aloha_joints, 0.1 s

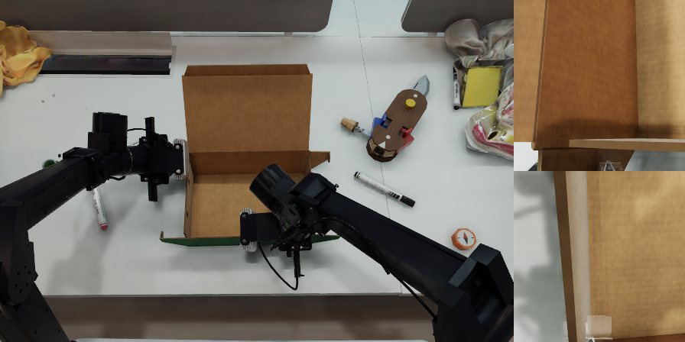R joints 44 101 74 -57 5 -49, 259 -74 59, 10 -1 -99, 99 4 10, 3. L joints -7 107 64 -9 34 82, 433 157 59, 42 -62 -66, -86 -4 -50, 22. Camera -2 -2 848, 46 -1 -89, 1 -100 1
[-0.116, 1.864, 1.119, -0.165, 0.593, 1.423, 0.25, 0.765, 1.765, 1.292, -0.992, 0.094, -0.849, 0.03]

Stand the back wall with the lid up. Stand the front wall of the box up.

[-0.132, 1.813, 0.969, 0.077, 0.539, 1.444, 0.00, 0.718, 1.850, 1.399, -1.088, 0.014, -0.892, 0.00]
